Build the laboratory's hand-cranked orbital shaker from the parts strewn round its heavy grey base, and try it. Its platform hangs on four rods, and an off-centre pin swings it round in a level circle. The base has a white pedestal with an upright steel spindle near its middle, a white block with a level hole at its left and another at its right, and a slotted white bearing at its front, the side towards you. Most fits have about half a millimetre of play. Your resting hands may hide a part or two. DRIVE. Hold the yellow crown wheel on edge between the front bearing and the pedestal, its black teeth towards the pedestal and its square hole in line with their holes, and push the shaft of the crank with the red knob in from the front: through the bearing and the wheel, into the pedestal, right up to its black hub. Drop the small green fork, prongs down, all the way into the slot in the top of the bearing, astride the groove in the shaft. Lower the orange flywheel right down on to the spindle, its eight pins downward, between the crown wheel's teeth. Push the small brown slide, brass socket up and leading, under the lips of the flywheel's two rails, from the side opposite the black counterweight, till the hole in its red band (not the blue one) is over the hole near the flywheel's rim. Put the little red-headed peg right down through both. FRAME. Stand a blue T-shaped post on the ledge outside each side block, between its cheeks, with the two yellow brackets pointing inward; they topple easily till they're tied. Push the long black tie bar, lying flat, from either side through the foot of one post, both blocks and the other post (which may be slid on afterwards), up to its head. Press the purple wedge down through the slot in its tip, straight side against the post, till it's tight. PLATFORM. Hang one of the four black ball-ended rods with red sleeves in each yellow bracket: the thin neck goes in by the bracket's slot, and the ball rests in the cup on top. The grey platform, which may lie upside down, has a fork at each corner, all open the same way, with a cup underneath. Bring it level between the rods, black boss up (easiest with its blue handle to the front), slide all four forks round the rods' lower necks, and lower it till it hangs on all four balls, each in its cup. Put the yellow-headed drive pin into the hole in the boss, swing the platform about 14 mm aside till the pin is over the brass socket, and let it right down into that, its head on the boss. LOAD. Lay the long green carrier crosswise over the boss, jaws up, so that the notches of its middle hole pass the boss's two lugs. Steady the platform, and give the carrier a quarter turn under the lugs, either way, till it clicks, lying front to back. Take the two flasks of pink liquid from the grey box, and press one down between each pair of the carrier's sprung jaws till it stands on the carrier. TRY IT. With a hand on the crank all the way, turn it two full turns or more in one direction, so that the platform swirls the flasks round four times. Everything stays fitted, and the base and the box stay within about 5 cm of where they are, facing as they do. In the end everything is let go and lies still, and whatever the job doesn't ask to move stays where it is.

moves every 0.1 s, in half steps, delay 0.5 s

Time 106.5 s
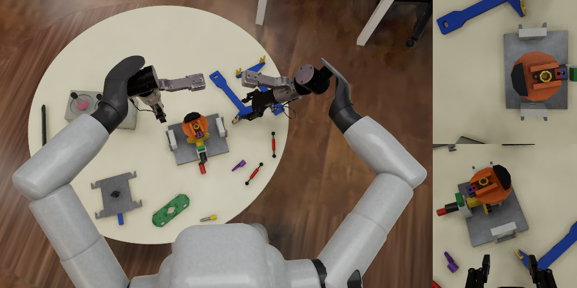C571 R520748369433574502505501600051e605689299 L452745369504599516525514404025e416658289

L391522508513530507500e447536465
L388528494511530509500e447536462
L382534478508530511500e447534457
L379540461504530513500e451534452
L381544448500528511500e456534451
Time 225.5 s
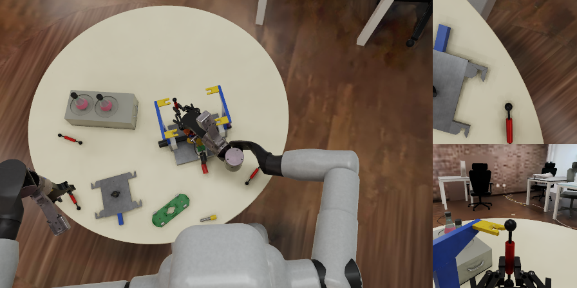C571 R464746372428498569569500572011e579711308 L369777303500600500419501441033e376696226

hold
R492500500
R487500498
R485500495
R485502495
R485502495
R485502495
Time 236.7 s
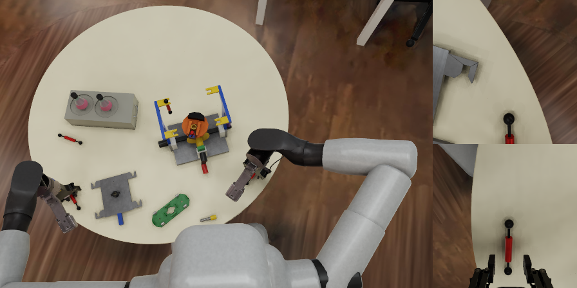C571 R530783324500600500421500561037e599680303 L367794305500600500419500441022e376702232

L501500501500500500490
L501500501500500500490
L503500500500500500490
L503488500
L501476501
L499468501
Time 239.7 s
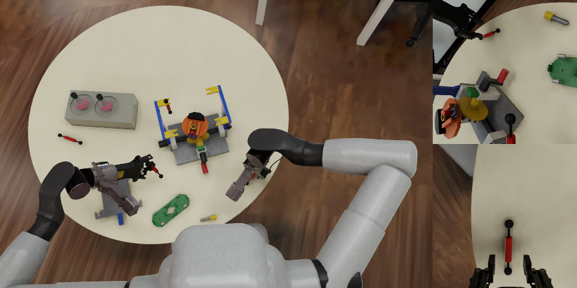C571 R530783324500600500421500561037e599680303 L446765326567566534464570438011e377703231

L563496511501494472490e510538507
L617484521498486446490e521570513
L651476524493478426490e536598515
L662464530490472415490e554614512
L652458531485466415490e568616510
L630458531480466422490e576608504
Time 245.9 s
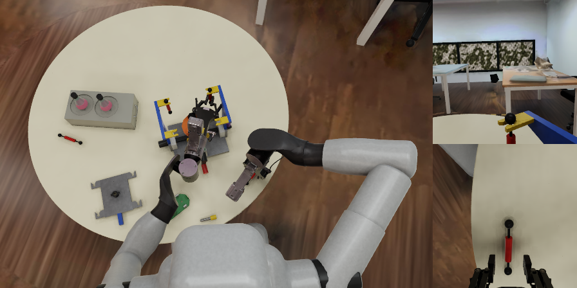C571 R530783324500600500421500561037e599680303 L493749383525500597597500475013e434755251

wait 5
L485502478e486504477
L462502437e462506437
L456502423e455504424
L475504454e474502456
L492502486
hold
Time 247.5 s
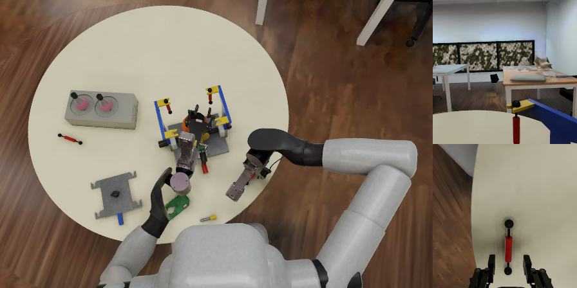C571 R530783324500600500421500561037e599680303 L487749372525500597597500475037e428756242

L500376497e504496530
L500434497e501498516
L500482500
hold
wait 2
L474496505499492499500e500500500
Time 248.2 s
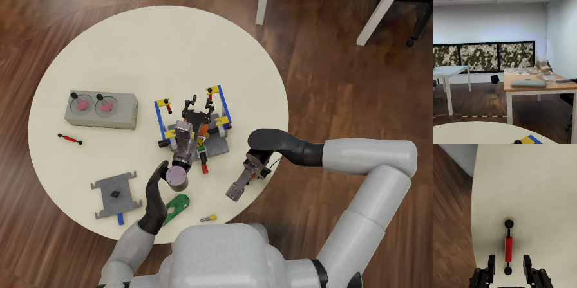C571 R530783324500600500421500561037e599680303 L487730372525501597597500475037e428755245

L409490515496470493500e499500496
L340482515493448487500e497502491
L305484502490440487500e496502487
L316488485492444489500e495502486
L374494482496462493500e496500490
L449498490497484497500e499500496
L492502497
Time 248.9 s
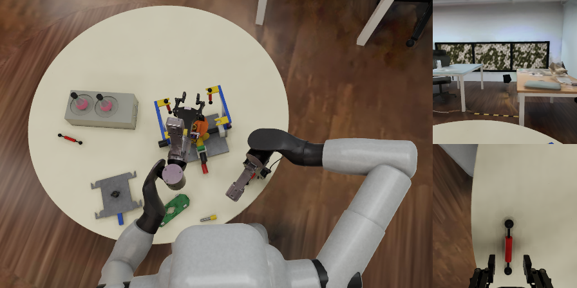C571 R530783324500600500421500561037e599680303 L474728374510502599599496490037e428755246

hold
hold
hold
L487506504500496500500e499500501
L449530516494484497500e500498508
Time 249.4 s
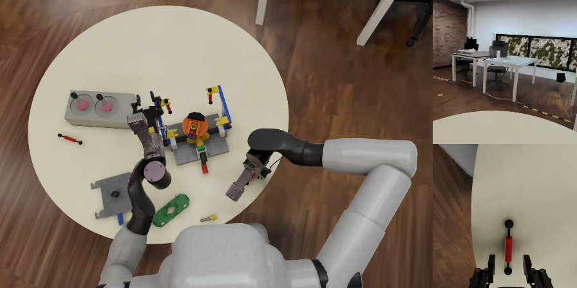C571 R530783324500600500421500561037e599680303 L443726372477508597597489524037e427755243

L393564528487468496500e502498517
L342590529482454493500e504496524
L312614517478444491500e505494531
L294630496475438488500e505492534
L297642468473436484500e506492535
L314642443472436482500e506490535
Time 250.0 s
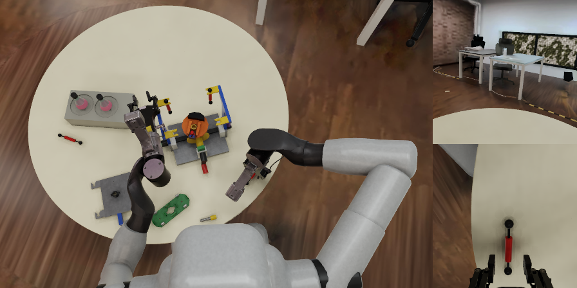C571 R530783324500600500421500561037e599680303 L436730374470511595594489531037e427755245

L346636426472440482500e506490535
L384618423475448483500e505490531
L422592433480460485500e505492523
L457554458489476491500e504496513
L483522483496492496500e501498504
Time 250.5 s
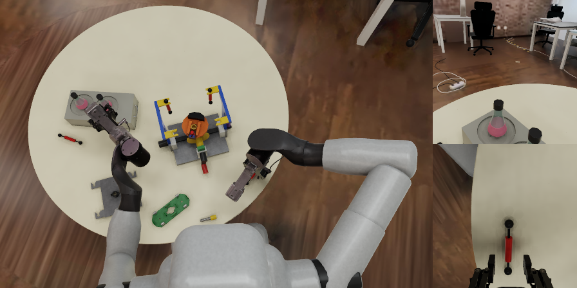C571 R530783324500600500421500561037e599680303 L389761372431534564565492575037e428754252

L496506496
hold
L499504499
hold
hold
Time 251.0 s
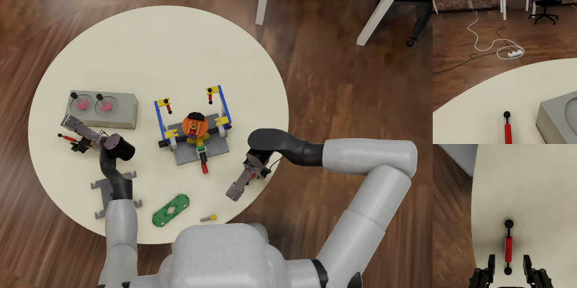C571 R530783324500600500421500561037e599680303 L367784358419550530535501594037e429752258

R500514500500500500485
R500526500500500500485
R503534500499500499489
R501532499
R500520500
R499518499
R500518500
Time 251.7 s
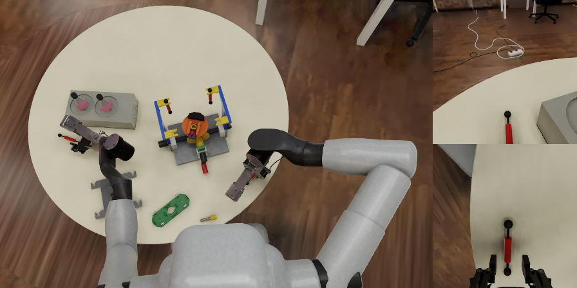C571 R530785324500600501421499561025e598680303 L367784358419551530535500594037e429752258

R500518497
R500518500
R500518500
R500518500
R499512499
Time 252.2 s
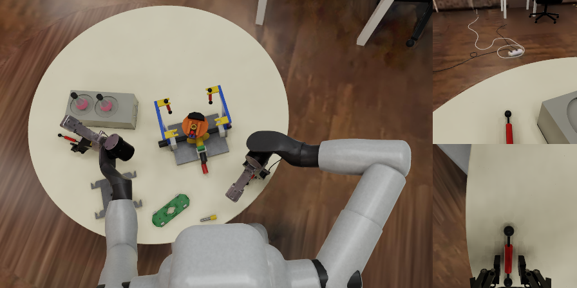C571 R530789324500600500421500561023e597683304 L367784357419551530535500594037e429752258

R499506499
hold
hold
hold
hold
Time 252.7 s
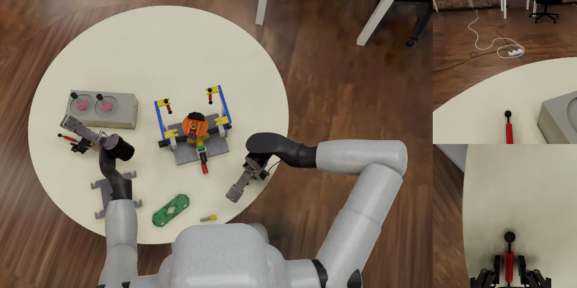C571 R530793324500600500421500561023e596685305 L367784357419551530535500594037e429752258

R500502500500500500478
R500502500500500500478
R500500500500500500487
R500500500500500500490
R500500500500500500490
R500500500500500500490
R500452500
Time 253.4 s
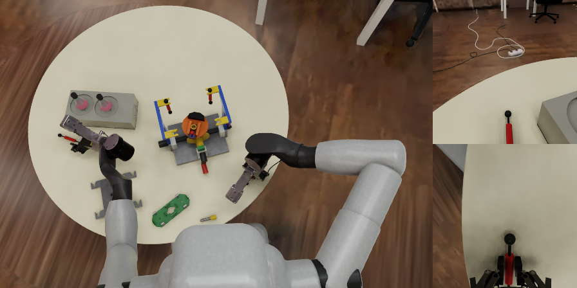C571 R530794324500600500421500561011e596684305 L367784357419551530535500594037e429752258

R500404500
R496424507
R497470508
R500496500
hold
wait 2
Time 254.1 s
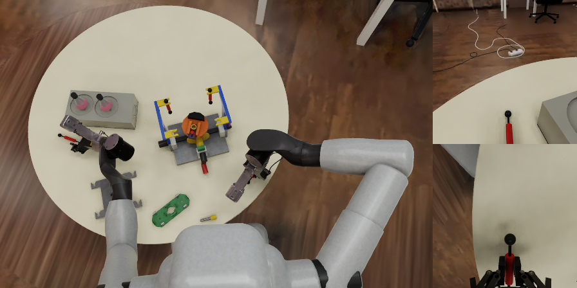C571 R531784324501600499421501561011e598681304 L367784357419551530535500594037e429752258

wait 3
R489502494499500504490e501504499
R457506478491502517490e503518500
R413510456481504535490e506540500
R377506441471508550490e507560499
R351488438465514564490e507574493
R336462444460522574490e512584486
R338434467459534581490e512590478
R353408503457544583490e515592469
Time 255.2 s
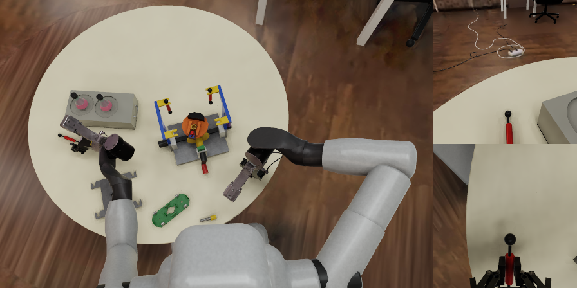C571 R524782321491600496421496561011e599682303 L367784357419551530535500594037e429752258

R386394543457552580490e515590461
R423390582459560576490e515582455
R468404611460564569490e517572451
R506428622463562557490e515562452
R533454615468554545490e514550456
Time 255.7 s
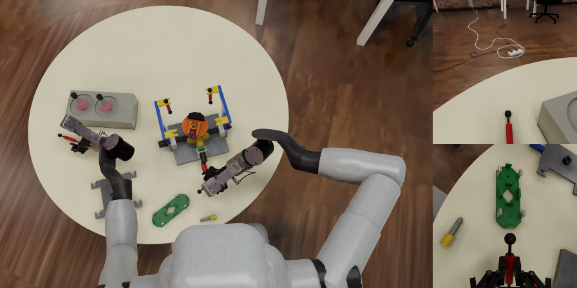C571 R484770309431568476446474580011e601700300 L367784357419551530535500594037e429752258

R541476594475542532490e511536465
R531494559486526517490e506520477
R514504523494512506490e503510489
R506504506
hold
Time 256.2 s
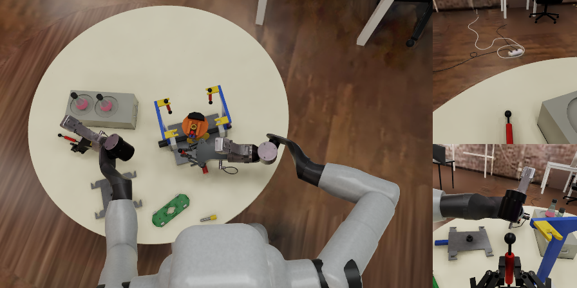C571 R472743333401509509508489599011e605717290 L367784357419551530535500594037e429752258

hold
hold
hold
R484502504e489506508
R457500510e467514521
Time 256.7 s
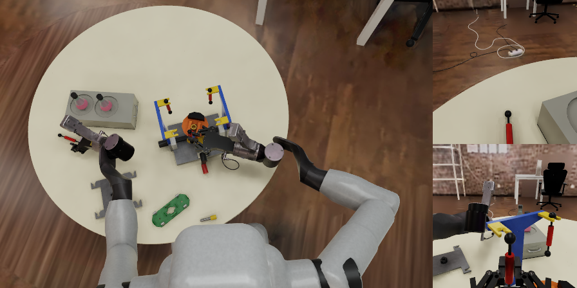C571 R477741344403500525525500597011e605722286 L367784357419551530535500594037e429752258

R447500512e460516525
R467498506e474510516
R489500503
hold
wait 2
R492502500
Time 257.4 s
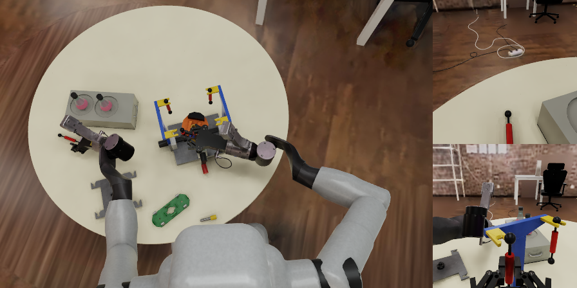C571 R470741345403499525525500597011e601724289 L367784357419551530535500594037e429752258

R487502498
R483502494
R483502494
R483502494
R485502495
R489502497
R493504498
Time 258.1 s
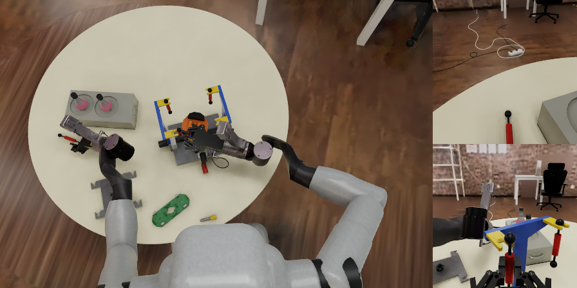C571 R468741345403500525525500597011e599725289 L367784357419551530535500594037e429752258

R494508500
R497512500
R499512499
R499510499
R499506499
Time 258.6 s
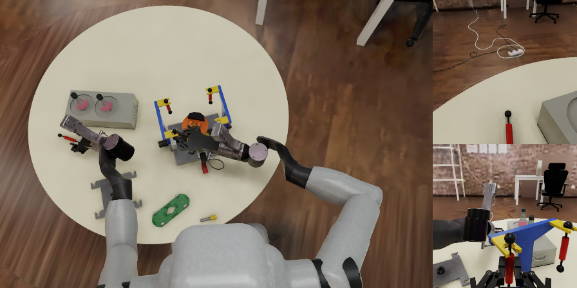C571 R465742344403499525525500597011e597725290 L367784357419551530535500594037e429752258

hold
hold
hold
hold
hold
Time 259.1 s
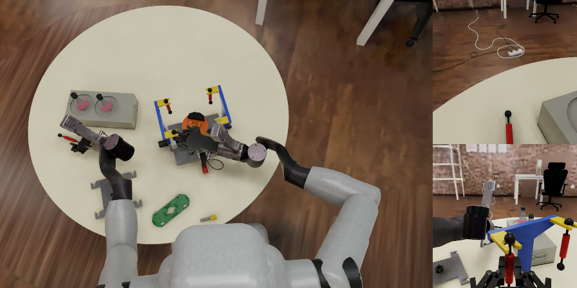C571 R464743345403500525525500597011e597726290 L367784357419551530535500594037e429752258

hold
R499500499500500500527
R499500499500500500527
R500500500500500500523
R501500499500500500507
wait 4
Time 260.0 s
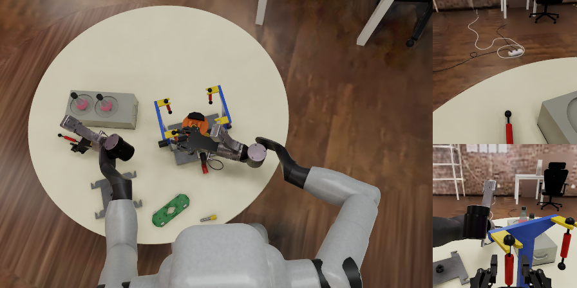C571 R464744344403500525525500597036e597726290 L367784357419551530535500594037e429752258

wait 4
R510510499501504501500e504504493
R534536489504512501500e522512471
R566568470506524500500e542520443
R594586445504530504500e558520419
R609580414501530507500e566512404
R612564398498528510500e566498404
R603540393496524513500e557488412
